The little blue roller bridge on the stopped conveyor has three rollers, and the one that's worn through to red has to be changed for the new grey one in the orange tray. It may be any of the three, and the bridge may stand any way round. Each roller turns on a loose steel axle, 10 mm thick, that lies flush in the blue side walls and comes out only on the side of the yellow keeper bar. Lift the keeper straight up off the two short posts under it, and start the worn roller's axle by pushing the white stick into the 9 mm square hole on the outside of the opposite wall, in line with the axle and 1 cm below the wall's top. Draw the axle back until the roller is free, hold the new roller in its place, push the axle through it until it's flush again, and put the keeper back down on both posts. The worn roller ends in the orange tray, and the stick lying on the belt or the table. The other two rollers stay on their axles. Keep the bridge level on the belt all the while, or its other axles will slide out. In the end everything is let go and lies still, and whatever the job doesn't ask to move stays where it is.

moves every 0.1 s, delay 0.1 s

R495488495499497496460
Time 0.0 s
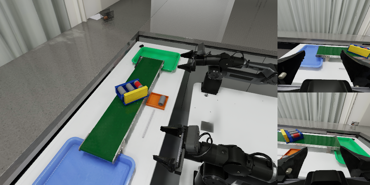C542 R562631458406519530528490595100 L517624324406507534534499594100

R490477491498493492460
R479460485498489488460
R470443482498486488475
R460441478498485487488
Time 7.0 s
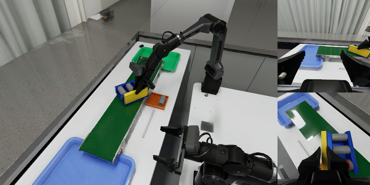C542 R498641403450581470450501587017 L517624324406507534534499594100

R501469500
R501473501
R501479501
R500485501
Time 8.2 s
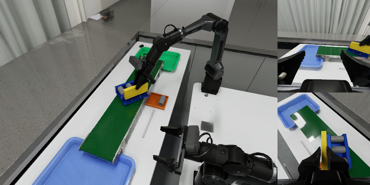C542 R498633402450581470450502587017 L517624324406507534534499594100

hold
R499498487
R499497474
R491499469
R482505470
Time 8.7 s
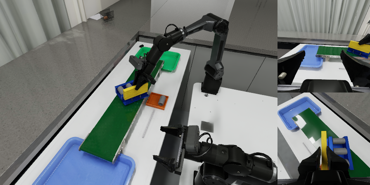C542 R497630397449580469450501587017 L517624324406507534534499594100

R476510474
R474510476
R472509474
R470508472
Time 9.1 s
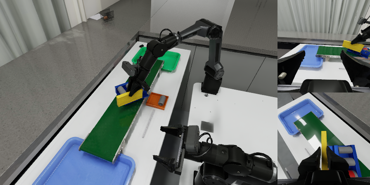C542 R490632388450581470450502587017 L517624324406507534534499594100

R470507469
R478505478
R482512482500501500490
R483518484
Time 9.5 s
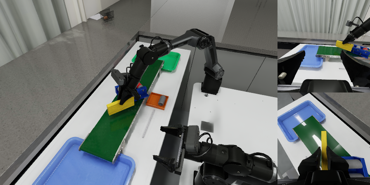C542 R481635379450581470450502587017 L517624324406507534534499594100

R487520489
R492519495
R495508498
R497501499500500503490
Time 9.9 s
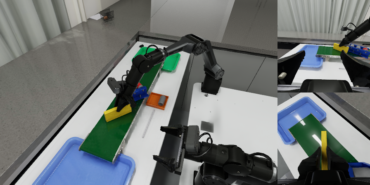C542 R477642376451582471451502587017 L517624324406507534534499594100

hold
hold
hold
hold
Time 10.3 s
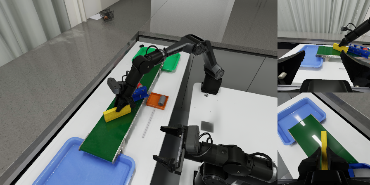C542 R477642376451582471452502587017 L517624324406507534534499594100

R499501501500499501524
R500501501500499501524
R500500501500500500517
R500497499
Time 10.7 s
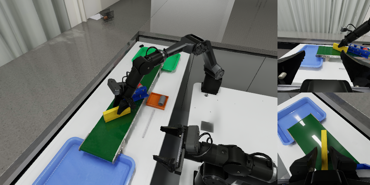C542 R477643376450582471451502587038 L517624324406507534534499594100

R499496499
R499496500
R499496500
R500484500
R501471500
R513468500504496499480
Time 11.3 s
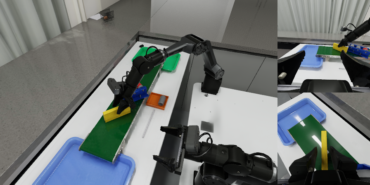C542 R476641375450581470451502587039 L517624324406507534534499594100

R525469501509492497480
R537485503514488496491
R543499504516485495500
R545511507518484494500
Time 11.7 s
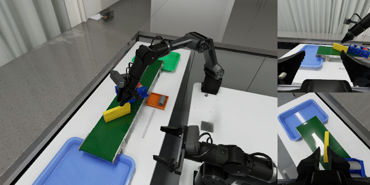C542 R483631375453584472444496583020 L517624324406507534534499594100

R546518510519484493500
R546520513519484493500
R547519515518484493500
R533515512513489495500
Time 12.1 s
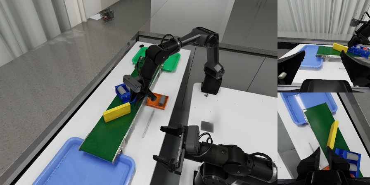C542 R496633376461589478431487571020 L517624324406507534534499594100

R533516514514489494500
R537518517516488494500
R531518516514490494500
R533520518515489493500
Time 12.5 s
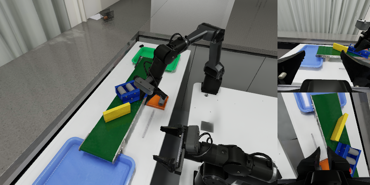C542 R507635379466593485421480558020 L517624324406507534534499594100

R536523520516488492500
R530522519514491492500
R525532519515492490500
R522539519516492488500
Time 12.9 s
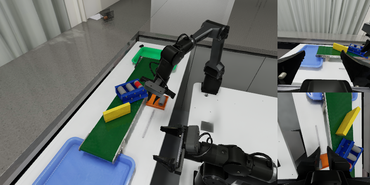C542 R516637381470595490414478546020 L517624324406507534534499594100

R519538518515493488500
R514540516514496488500
R510541514513498488500
R509541513512499488500
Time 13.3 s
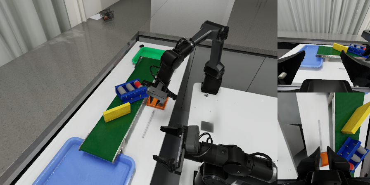C542 R518642383475597494411479540020 L517624324406507534534499594100

R509538513511499488500
R508533513510499489500
R508528512509499490500
R508525512509500491500
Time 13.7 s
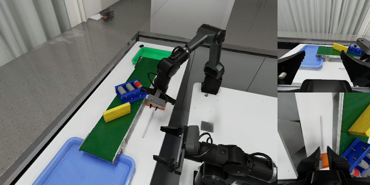C542 R519651383480598499409482537020 L517624324406507534534499594100

R508524513509501491500
R509525514509501491500
R509525514509501490500
R509522514508501491500
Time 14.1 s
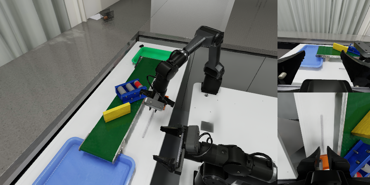C542 R518653383482598500408483536020 L517624324406507534534499594100

R509518515508501492500
R510516515508501492500
R510515515507501492500
R510515515507501492500
R509515515507501492500
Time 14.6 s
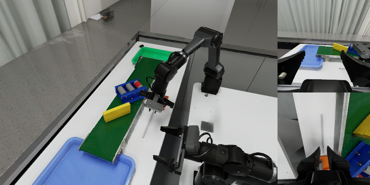C542 R518655383483599501408484536020 L517624324406507534534499594100

R509513512506501494500
R506508508504500496500
R504504504503500498500
R503503503
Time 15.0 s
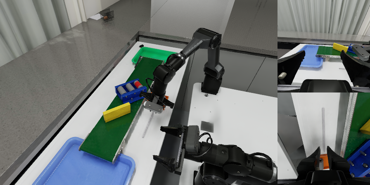C542 R519658385488599505408487536020 L517624324406507534534499594100

R502502502
hold
hold
hold
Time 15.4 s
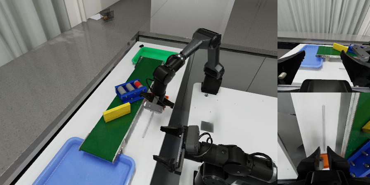C542 R520658386489599507408487536020 L517624324406507534534499594100

R500511502500500502500
R498520503501499503500
R497527503501499505500
R493529500500499507500
R494523499500499506500
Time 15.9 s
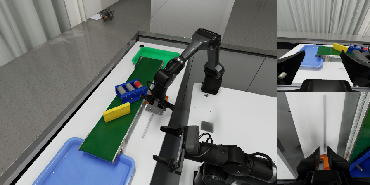C542 R521664389489599510407486535020 L517624324406507534534499594100

R494516498499499504500
R495510496499499503500
R495508495
R496509496
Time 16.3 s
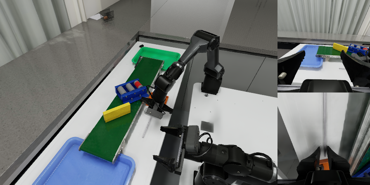C542 R520671390485598511408482535020 L517624324406507534534499594100

R496509496
R496506496
R497504496
R497504496
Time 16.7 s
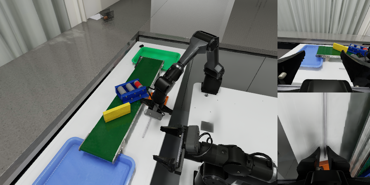C542 R520672390485598512408482535020 L517624324406507534534499594100

R497504496
R497504496
R497504496
R497504496498500501480
R498504496498500501480
R499503498499500501494
R500503499500500500495
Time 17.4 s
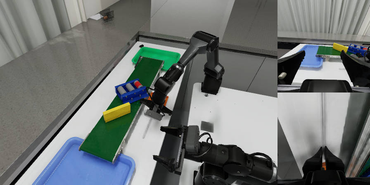C542 R519672389484598510408481535005 L517624324406507534534499594100

R500502499500500500495
R500502499
R502489495
R503475492
R507453492498500502495
R511433491496500505495
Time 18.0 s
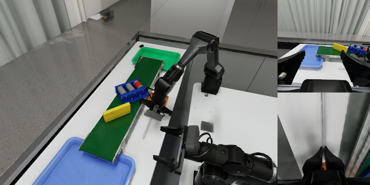C542 R519671388483598510408480534005 L517624324406507534534499594100

R513423493494501507495
R513422494494501507495
R511437496495501505495
R509450498496502504495
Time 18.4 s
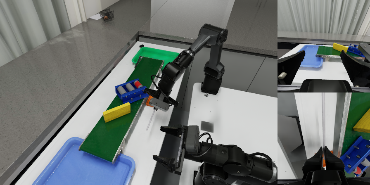C542 R522651385476597506409476534005 L517624324406507534534499594100

R506467499497501502495
R504478499498501501495
R503484499
R502485499
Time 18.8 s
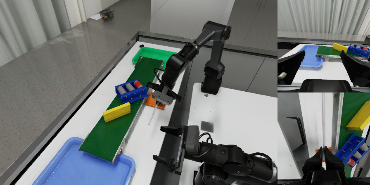C542 R524645385475597505410475535005 L517624324406507534534499594100

R501485499
R501485499
R501488499
R501492500
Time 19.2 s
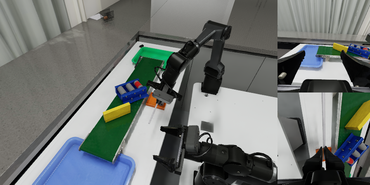C542 R524642385475597505410475536005 L517624324406507534534499594100

R501497500
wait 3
R497499502498503500495
R495499505497507499495
R490498509494513499495
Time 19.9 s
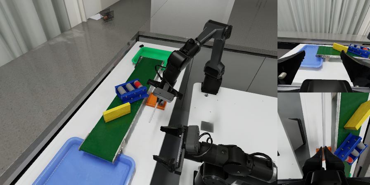C542 R524641385475597504410475537005 L517624324406507534534499594100

R485497514492518498495
R482497517490521498495
R482497517490522498495
R482497517490523498495
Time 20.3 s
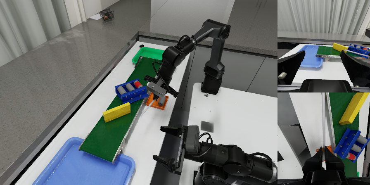C542 R521640388476597501417480552005 L517624324406507534534499594100

R482496517489523498495
R482497518489523498495
R482497518489522498495
R481497518489522498495
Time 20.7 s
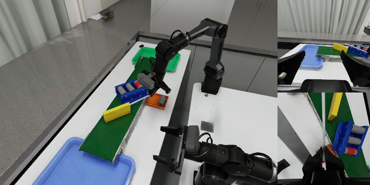C542 R515638395478598496434489575005 L517624324406507534534499594100

R481496517488523499495
R481497518488523499495
R481498518488523499495
R479497518488523499495
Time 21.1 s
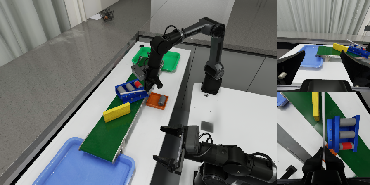C542 R510637402479597491455499589005 L517624324406507534534499594100

R478497518488523499495
R478499519487523499495
R479501520487523499495
R479502520487523499495
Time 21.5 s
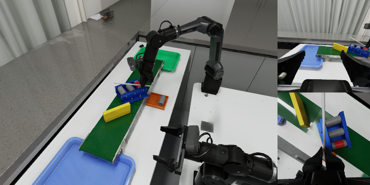C542 R506635409478596486479509597005 L517624324406507534534499594100

R478502520488523500495
R477502521488523500495 L499496509499504497460
R477502522487523500495 L497492518498509495460
R478502522487522500495 L494487531497514492460
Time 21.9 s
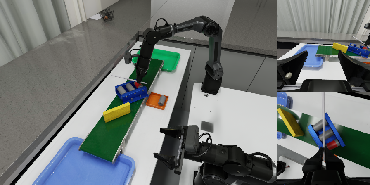C542 R501636417476595482504520598005 L517625325407510536536500593076

R479502521488521500495 L492476539498516493460
R482501515490516501495 L492469533501513497468
R483502514491516501495 L491470535501512498485
R483502515491516501495 L490474540500513497500
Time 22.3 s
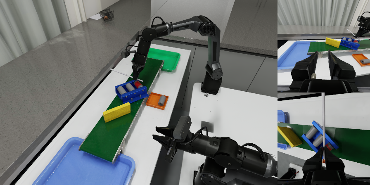C542 R497636424474594478524528593005 L516626335416524550551500586024

R483502516491516501495 L489475541500513496500
R483502517491516502495 L490477543500512497500
R483502517491515502495 L490481546500511497500
R484502516490515502495 L491484548500512497500
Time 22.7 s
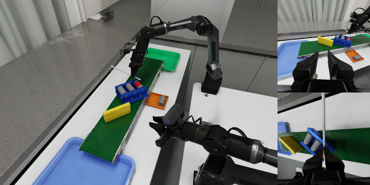C542 R495637430472593477538533586005 L514625347427534560563499578023

R486502512492512502495 L492482538501508499500
R487501511492512502495 L494483536501507500500
R487501512493512502495 L495486537501507500500
R486501514492513501495 L496489542501508500500
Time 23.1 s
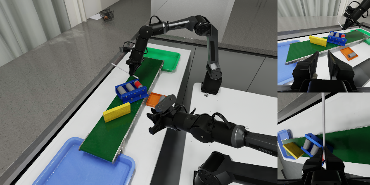C542 R493638434469592475549538579005 L514627358437542565571499570023

R486501515492513502495 L496489543501508500500
R486501516492513502495 L498490543501508500500
R487500516492513502495 L500493542501507500500
R487500516492514502495 L501493542501507500500
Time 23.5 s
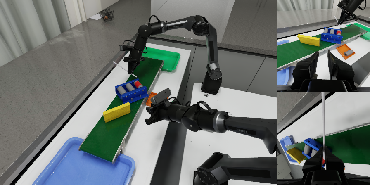C542 R492638438468591474557540571005 L514631368445548568577499564023

R486500516492514502495 L501493542501507500500
R485500518491515503495 L502495544501507500500
R485501520491515503495 L504497546501508500500
R486502521491515503495 L504498546502507501500
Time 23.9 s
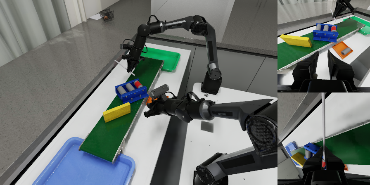C542 R490639444466590473566543561005 L516637379452555569582500557023

R488501516492513503495 L502492537503505501500
R490507511493510503495 L498487534505504502500
R491512506494508503495 L495484533506503502500
R493516504495507502495 L494483532506502502500
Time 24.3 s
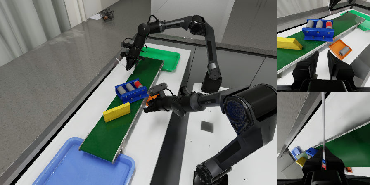C542 R488641449462588473573547549005 L518644389458560568586501551022

R494515504496506502495 L495481530506502502500
R494511504496505502495 L495479525506502503500
R495507501497504503495 L495477523507501503500
R497505498497504503495 L494476521507501503500
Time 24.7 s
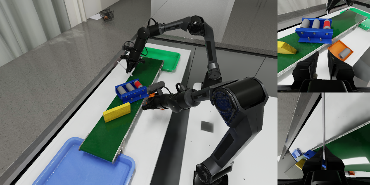C542 R488645450461588472575548545005 L517647394460561568587501550022

R498503495498503503495 L494474521508501503500
R498501493498502503495 L493474521508501503500
R498498492498502503495 L493474521508501503500
R498496492498502504495 L493473519508501503500
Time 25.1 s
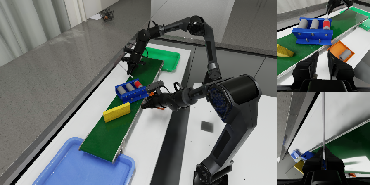C542 R489648449462588473576547544005 L516649397460561568587501550022

R497495494498503504495 L494472516508500503500
R496494496498503504495 L495471514508500503500
R495494498497503504495 L495470513508500503500
R495494498497502504495 L495470513508500503500
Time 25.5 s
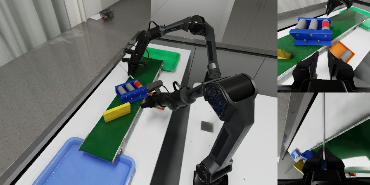C542 R490648448462588473576547544005 L516649399461561569587501549022

R495494498498502503495 L495470512508500503500
R495495498498502503495 L496475509506500502500
R495496499499502503495 L498481505504500502500
R497497499 L499489502
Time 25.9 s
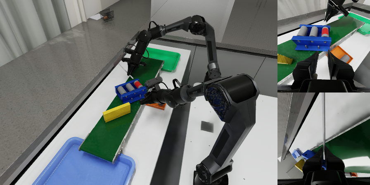C542 R490648447460587472576549543005 L514644402459557572587500549022

R498498499 L500496500
hold
hold
hold
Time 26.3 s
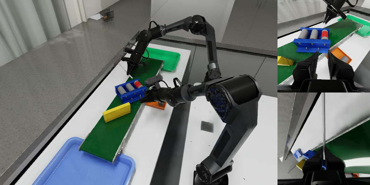C542 R489647447458586472576550542005 L514642402459556572587500549022

R502500497 L497503505
R504500494 L495506509
R505500492 L495509511
R504501493 L495512509
